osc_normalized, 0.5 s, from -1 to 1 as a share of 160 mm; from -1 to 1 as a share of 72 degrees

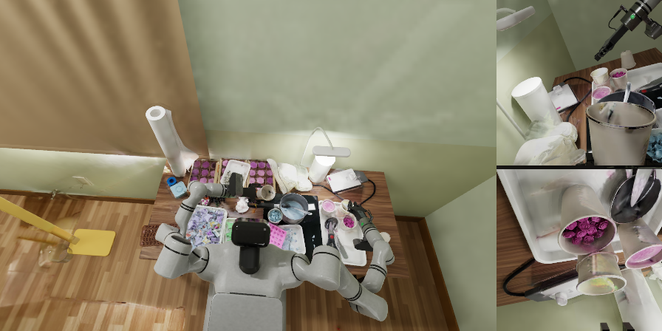R 370 -491 175, 85 6 -52, 4 98 17, 19. L 361 -37 240, 24 -82 -52, -94 -6 -35, 55. Camera -171 5 1347, 53 2 -85, 6 -100 1

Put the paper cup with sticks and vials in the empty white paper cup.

[-0.063, 0.731, 0.403, 0.016, -0.016, 0.238, 0.02, -0.003, 0.000, -0.001, -0.001, 0.001, -0.001, -0.49]
